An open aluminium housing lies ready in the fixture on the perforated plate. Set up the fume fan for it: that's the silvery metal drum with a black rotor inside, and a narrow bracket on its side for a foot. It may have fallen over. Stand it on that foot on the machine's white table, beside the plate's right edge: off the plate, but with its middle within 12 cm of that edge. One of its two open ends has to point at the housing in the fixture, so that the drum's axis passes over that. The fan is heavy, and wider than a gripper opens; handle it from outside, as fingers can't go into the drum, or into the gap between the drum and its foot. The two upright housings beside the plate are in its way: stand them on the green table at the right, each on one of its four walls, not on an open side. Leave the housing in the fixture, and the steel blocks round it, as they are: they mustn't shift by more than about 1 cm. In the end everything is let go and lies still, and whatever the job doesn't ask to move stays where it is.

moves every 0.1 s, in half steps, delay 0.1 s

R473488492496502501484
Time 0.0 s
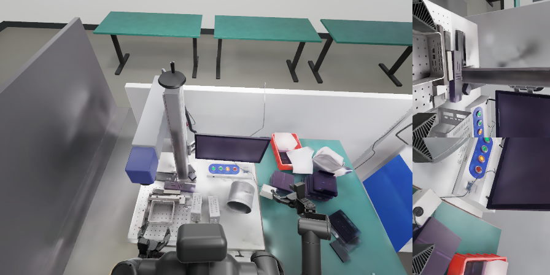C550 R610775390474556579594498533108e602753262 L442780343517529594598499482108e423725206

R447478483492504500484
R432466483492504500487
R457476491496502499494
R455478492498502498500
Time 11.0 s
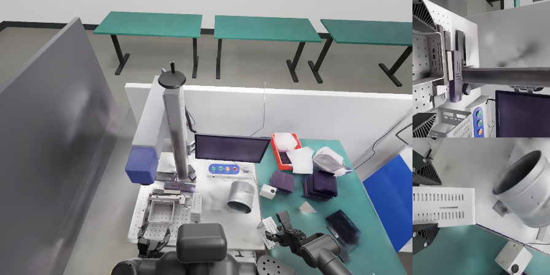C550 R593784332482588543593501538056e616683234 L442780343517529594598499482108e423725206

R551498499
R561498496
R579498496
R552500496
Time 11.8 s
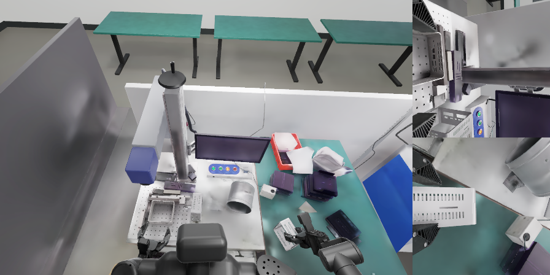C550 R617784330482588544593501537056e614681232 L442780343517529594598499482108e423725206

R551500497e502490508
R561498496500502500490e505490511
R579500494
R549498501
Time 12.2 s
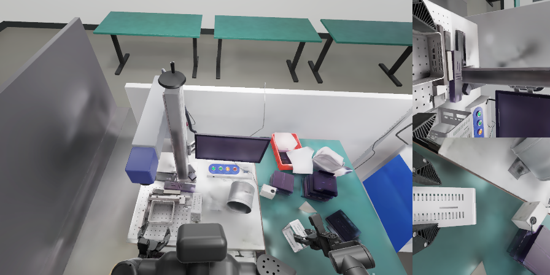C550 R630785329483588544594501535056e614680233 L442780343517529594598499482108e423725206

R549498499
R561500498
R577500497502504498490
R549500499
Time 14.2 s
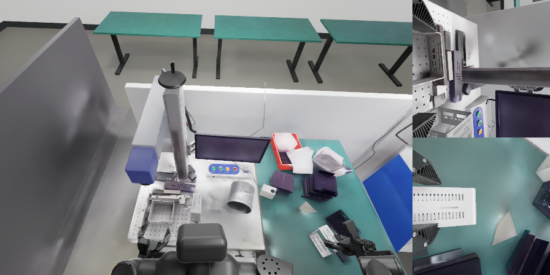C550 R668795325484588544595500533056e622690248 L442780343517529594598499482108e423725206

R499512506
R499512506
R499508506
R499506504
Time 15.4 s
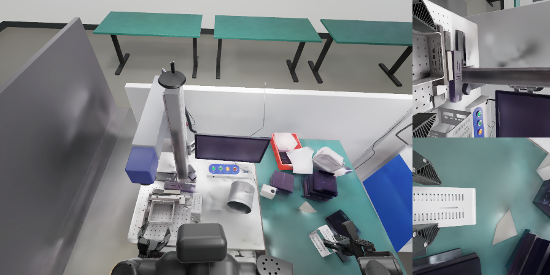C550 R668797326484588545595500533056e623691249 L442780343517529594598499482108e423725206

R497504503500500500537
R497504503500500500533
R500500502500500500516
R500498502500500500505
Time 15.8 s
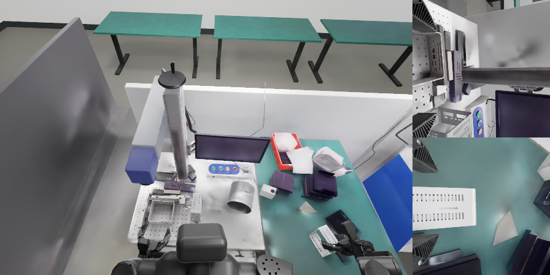C550 R668798326484588545594500533091e623692249 L442780343517529594598499482108e423725206

hold
hold
hold
R496454493
R493410485
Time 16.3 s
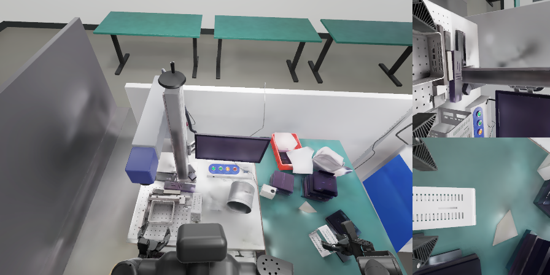C550 R666795325483588544594501533092e622689247 L442780343517529594598499482108e423725206

R466404495502504498500
R431422505502506498500
R417456515500504500500
R425484515500504500500
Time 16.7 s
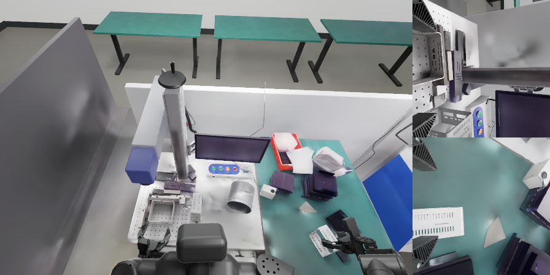C550 R657780325487588545596500529092e617681238 L442780343517529594598499482108e423725206

R425498515500504500500
R453498509
R453498511500502500500e493484497
R443500513500504500500e493484497
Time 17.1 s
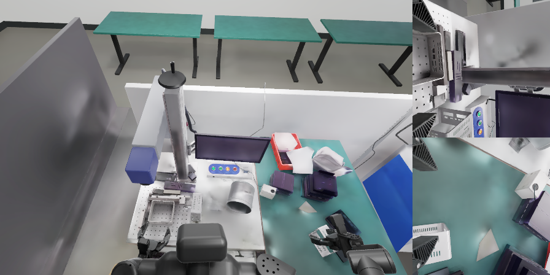C550 R645779329488588546597499526092e615678235 L442780343517529594598499482108e423725206

R427502515498504502500
R455502508
R453500511
R442500513500504498500
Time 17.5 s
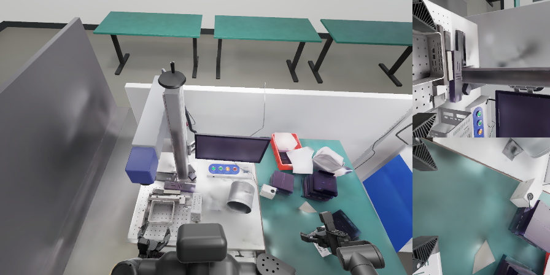C550 R634780331489588546597500523092e614677234 L442780343517529594598499482108e423725206

R426500519500504500500
R454500513
R454500513502502500500
R440500516
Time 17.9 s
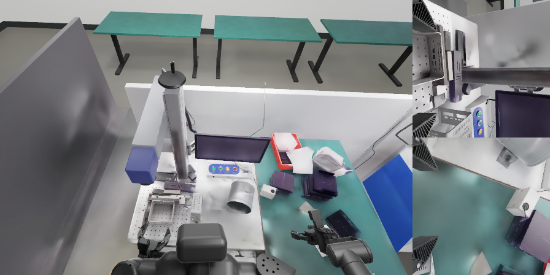C550 R621780334491588546598499520092e614677235 L442780343517529594598499482108e423725206

R422500520500502502500
R452500513
R452500513500502500500e507496515
R442502515e511498522
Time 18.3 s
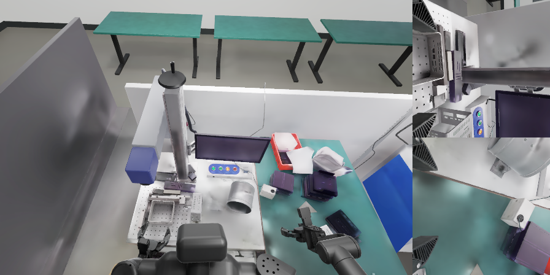C550 R612780337493588547599499517092e615678236 L442780343517529594598499482108e423725206

R424504517498502500500
R451502509
R451502511500500502500
R442502513500504500500
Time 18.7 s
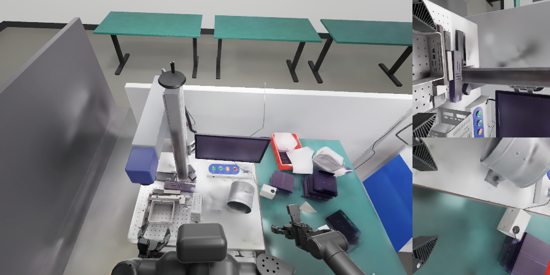C550 R601781339494588546599500514092e618680241 L442780343517529594598499482108e423725206

R422502520500504502500
R450500514
R450502514
R440502516500504500500
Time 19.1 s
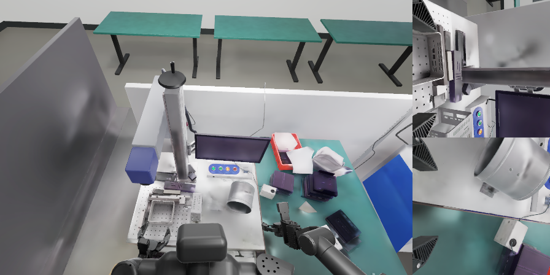C550 R590781342495588547599499512092e621683247 L442780343517529594598499482108e423725206

R422502518
R449502512500500502500
R449502512500502500500
R440502514500504500500
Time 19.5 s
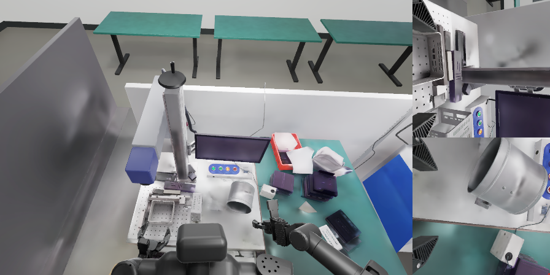C550 R577781345497588547600499508092e624689257 L442780343517529594598499482108e423725206

R420502516500502502500
R451502511
R447504510
R440502516500504500500
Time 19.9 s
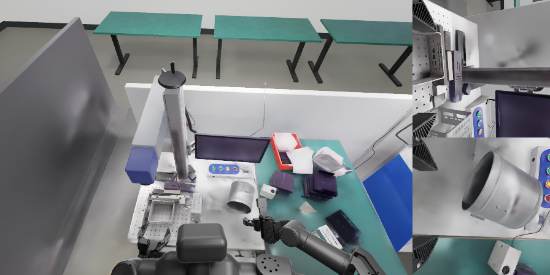C550 R567782348498588547600499507092e626695267 L442780343517529594598499482108e423725206

R422504516498504502500
R446504508
R446504508
R439504512500504500500
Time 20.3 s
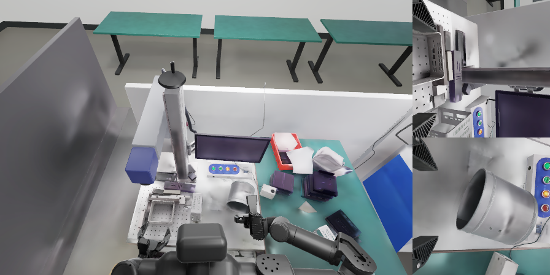C550 R556782351499588547600499504092e625703280 L442780343517529594598499482108e423725206

R423506514
R448506506498502502500
R450506507e478550546
R441506511498504500500e465564561
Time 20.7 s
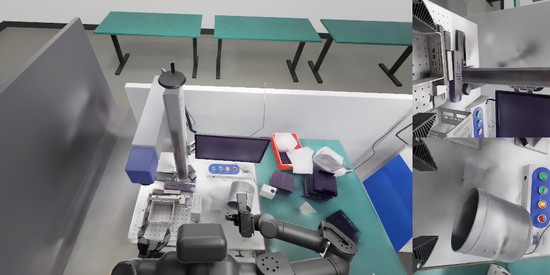C550 R545782354500588548600498502092e621713293 L442780343517529594598499482108e423725206

R423506514499504504500
R448504508
R451504509498502500500
R442506513498506498500
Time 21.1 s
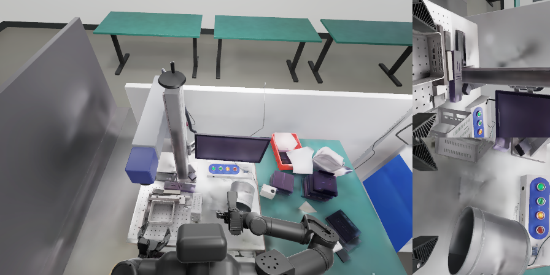C550 R534782356501588548600499499092e613722304 L442780343517529594598499482108e423725206

R421506514
R451502511
R458500514502502500500
R442502515
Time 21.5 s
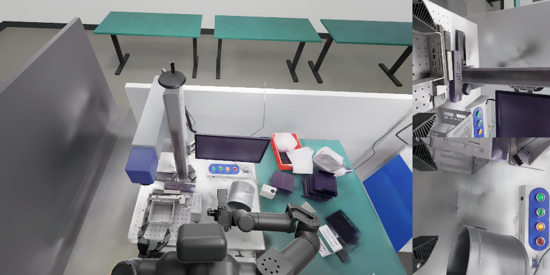C550 R521783359501588547600501496092e603721318 L442780343517529594598499482108e423725206

R430502516500502498500e422450590
R458500512e444454562
R458500516503502497500
R444504517
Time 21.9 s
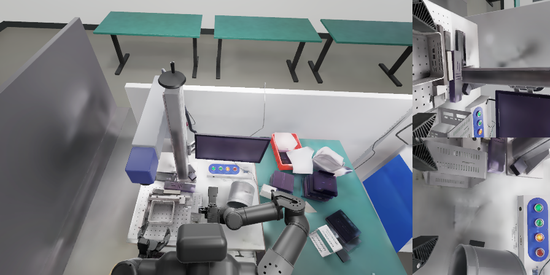C550 R511783362503588547600500494092e591715331 L442780343517529594598499482108e423725206

R432504516500502500500
R455502510e441470536
R465502508500504498500e449470528
R468500512
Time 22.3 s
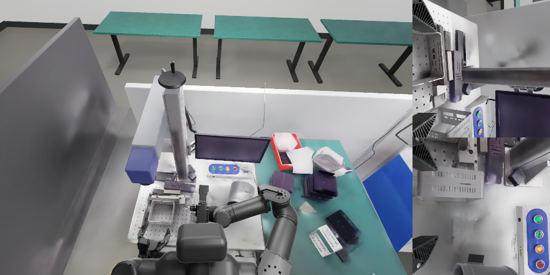C550 R500784364503588547600500492092e580712338 L442780343517529594598499482108e423725206

R465500510
R473502508
R479500507500502502500e467466516
R482502504e467456516
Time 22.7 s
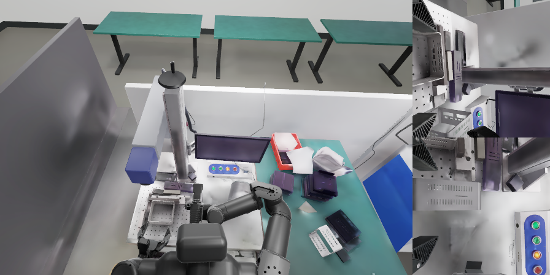C550 R494784365503589546600501491092e572710341 L442780343517529594598499482108e423725206

R489498507
R489500505502502498500
R489502505e469472509
R486502503e467464510
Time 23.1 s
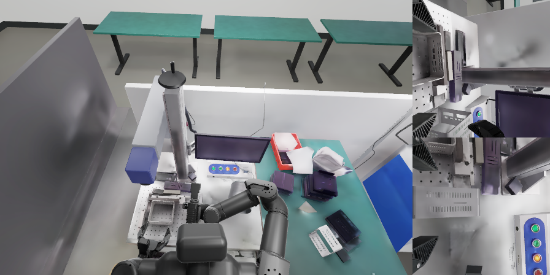C550 R491784366504589546600501490092e568704343 L442780343517529594598499482108e423725206

R494498508
hold
Re494490501
Re496490501
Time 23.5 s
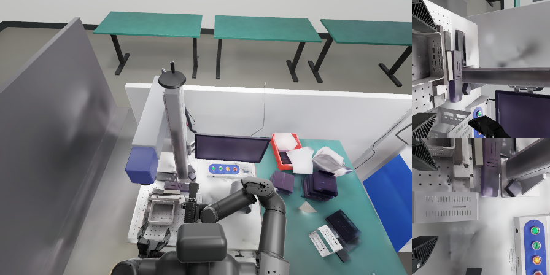C550 R490784367504588547600500490092e564700344 L442780343517529594598499482108e423725206

hold
hold
hold
R502524508
R502542516
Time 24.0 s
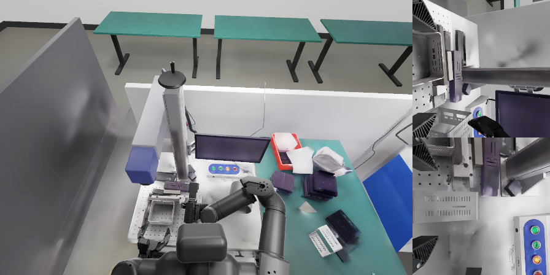C550 R489785368504588548600501491092e564701344 L442780343517529594598499482108e423725206

R506548515
R503538512
R502530510e490498502
R502524510e490494502
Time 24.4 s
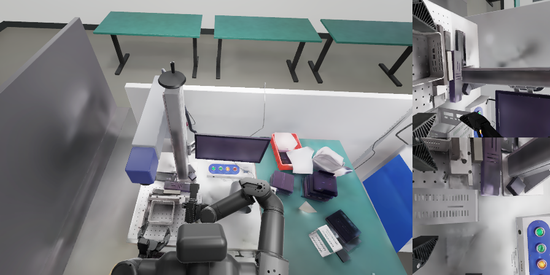C550 R490793370504588547600500490092e563703344 L442780343517529594598499482108e423725206

R505516511
R503514512
R502514508
R501516506
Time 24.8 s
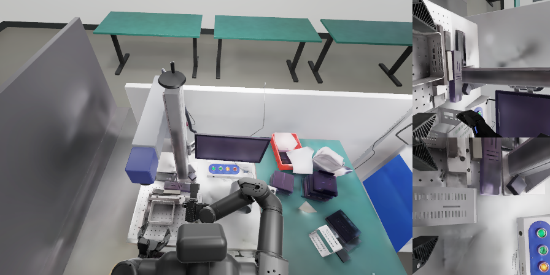C550 R490796372505588547600500490092e562703344 L442780343517529594598499482108e423725206

R501516506
R501512504
R500506502500498500460
R498502500500498500460
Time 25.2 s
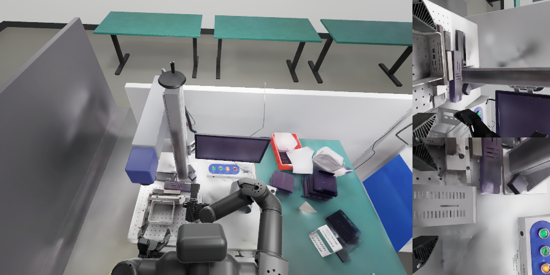C550 R490798373504588547600500491086e561704344 L442780343517529594598499482108e423725206

R500500502500500500460
R500500502500500500460
R500500502500500500460
R500500502500500500460
